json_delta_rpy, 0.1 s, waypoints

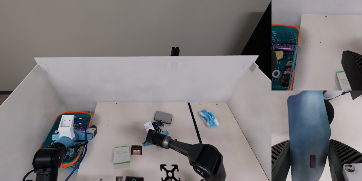R 287 -97 207, 39 -19 -90, 34 -88 33, 45. L 211 291 473, 79 0 -62, 0 -100 1, 94. Camera -128 9 1074, 70 3 -71, 2 -100 -3

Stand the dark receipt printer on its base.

{"right": {"position": {"x": 5.7, "y": -4.0, "z": 2.7}, "rotation": {"roll": -0.2, "pitch": -0.5, "yaw": -0.4}, "grip": 0.00}}
